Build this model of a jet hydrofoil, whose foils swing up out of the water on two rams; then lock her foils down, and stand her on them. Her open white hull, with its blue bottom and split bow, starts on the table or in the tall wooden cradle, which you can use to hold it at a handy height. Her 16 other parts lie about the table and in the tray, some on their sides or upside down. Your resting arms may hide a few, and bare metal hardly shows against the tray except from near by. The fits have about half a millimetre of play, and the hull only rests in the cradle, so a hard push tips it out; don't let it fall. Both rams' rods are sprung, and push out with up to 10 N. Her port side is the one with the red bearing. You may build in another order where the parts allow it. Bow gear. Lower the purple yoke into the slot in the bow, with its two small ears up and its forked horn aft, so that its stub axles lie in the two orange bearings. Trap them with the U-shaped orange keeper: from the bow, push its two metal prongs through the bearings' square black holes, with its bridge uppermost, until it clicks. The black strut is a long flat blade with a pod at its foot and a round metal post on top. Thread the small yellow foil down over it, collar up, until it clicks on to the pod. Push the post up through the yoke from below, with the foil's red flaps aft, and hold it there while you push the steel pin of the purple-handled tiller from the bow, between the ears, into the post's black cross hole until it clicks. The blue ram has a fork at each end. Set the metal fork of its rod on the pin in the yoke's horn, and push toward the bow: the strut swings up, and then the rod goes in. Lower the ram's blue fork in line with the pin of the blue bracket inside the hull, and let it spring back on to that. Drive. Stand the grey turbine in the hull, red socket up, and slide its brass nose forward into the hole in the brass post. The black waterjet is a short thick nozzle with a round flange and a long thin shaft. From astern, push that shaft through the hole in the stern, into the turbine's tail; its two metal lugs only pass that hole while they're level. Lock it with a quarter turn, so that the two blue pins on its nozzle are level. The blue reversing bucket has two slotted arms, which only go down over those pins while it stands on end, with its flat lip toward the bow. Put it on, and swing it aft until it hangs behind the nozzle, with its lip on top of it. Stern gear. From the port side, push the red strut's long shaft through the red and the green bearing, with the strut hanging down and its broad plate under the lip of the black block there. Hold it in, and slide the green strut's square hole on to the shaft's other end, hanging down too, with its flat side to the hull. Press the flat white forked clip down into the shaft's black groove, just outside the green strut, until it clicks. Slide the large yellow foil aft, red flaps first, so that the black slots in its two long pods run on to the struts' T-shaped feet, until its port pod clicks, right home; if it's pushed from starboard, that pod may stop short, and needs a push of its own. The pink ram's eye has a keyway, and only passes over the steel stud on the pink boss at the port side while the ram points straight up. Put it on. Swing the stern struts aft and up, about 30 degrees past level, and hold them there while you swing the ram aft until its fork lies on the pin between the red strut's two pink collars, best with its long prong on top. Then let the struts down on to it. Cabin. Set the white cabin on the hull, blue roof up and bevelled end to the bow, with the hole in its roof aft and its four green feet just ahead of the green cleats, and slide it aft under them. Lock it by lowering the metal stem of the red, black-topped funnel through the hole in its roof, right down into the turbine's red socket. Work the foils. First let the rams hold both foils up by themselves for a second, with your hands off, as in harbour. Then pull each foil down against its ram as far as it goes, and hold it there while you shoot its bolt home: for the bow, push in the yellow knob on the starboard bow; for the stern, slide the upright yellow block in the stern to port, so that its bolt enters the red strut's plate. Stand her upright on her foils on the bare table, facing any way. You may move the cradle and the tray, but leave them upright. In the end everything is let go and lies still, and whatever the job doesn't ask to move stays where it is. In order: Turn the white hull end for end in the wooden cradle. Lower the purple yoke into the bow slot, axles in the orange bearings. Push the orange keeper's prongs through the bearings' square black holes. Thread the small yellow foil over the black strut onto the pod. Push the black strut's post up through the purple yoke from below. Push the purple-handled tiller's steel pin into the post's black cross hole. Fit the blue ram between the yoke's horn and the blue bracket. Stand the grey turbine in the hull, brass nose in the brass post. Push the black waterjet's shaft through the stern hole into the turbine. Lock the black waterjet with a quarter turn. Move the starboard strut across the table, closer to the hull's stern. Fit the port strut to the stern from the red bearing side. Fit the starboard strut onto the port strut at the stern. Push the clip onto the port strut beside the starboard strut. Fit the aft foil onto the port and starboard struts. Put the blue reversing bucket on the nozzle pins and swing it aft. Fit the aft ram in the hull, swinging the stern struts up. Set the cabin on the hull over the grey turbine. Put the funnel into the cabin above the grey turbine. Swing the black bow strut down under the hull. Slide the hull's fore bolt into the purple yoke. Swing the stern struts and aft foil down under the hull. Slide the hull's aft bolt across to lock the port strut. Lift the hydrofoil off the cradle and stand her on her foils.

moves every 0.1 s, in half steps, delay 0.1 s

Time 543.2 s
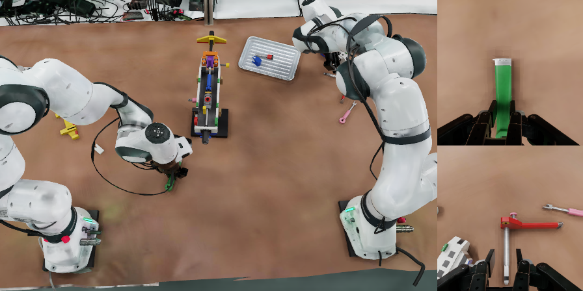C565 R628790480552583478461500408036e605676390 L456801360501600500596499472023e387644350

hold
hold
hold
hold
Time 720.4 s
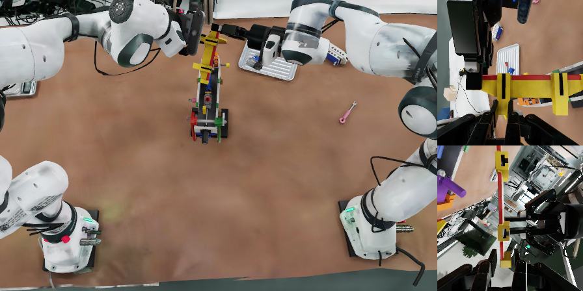C565 R495701451406508534474421444030e614638347 L486709446549575544477560424018e372637339

hold
hold
R499498498501498502469
R500498500501498502469
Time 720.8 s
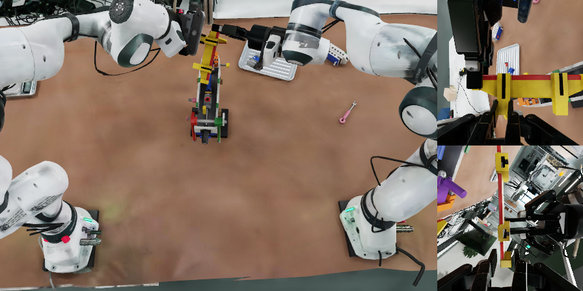C565 R495701451406508534474421445030e615638347 L486709446549575544477560424018e372637339

R500498500501498502470
R500498500501498502483
R500498500501498502484
R500498500501498502484
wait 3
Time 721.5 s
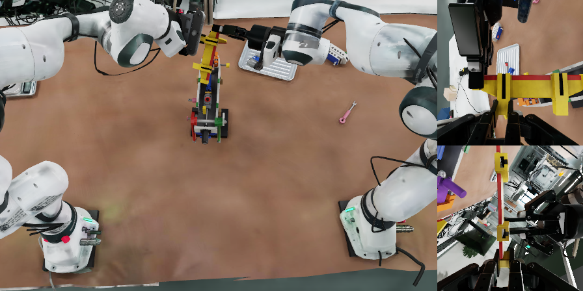C565 R495701451406508533474421444016e615638347 L486709447549575544477560424018e372637339

hold
hold
hold
hold
